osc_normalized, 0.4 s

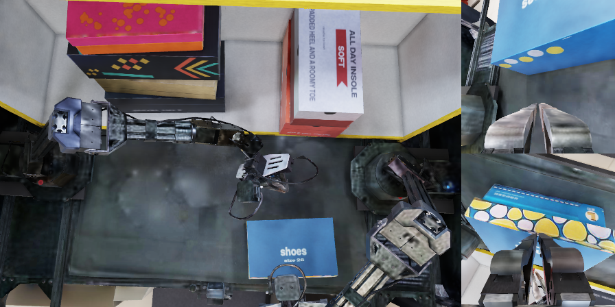R -280 -187 113, 53 -13 -84, -15 96 -24, 0. L -51 -167 99, -50 -61 -62, -10 75 -66, 0. Camera -147 -29 989, 20 1 -98, 4 -100 0

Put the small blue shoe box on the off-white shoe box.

[-0.096, -0.031, -0.166, 0.119, -0.089, -0.073, 1.00, -0.084, -0.014, -0.057, -0.049, 0.021, -0.068, 1.00]
